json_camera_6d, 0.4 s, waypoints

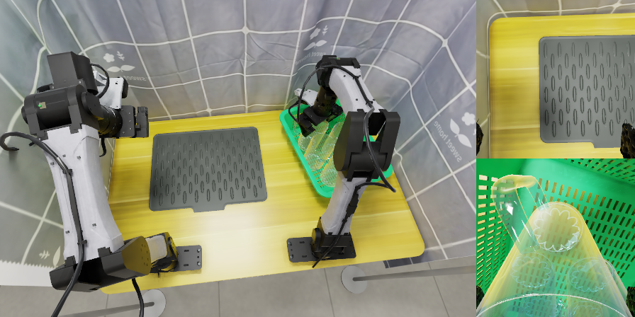R 259 -107 863, 2 49 87, 83 -50 26, 94. L -268 -78 616, -3 -3 100, 100 -5 2, 94. Camera 839, 0 -45 -89
{"right": {"position": [0.259, -0.107, 0.863], "rotation": [-0.563, -0.716, 0.412, 0.826, -0.500, 0.259], "gripper": 0.094}, "left": {"position": [-0.268, -0.078, 0.616], "rotation": [-0.046, -0.998, -0.034, 0.999, -0.047, 0.023], "gripper": 0.094}}

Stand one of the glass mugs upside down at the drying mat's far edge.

{"right": {"position": [0.260, -0.108, 0.861], "rotation": [-0.556, -0.735, 0.389, 0.831, -0.501, 0.242], "gripper": 0.094}, "left": {"position": [-0.268, -0.078, 0.616], "rotation": [-0.046, -0.998, -0.034, 0.999, -0.047, 0.023], "gripper": 0.094}}
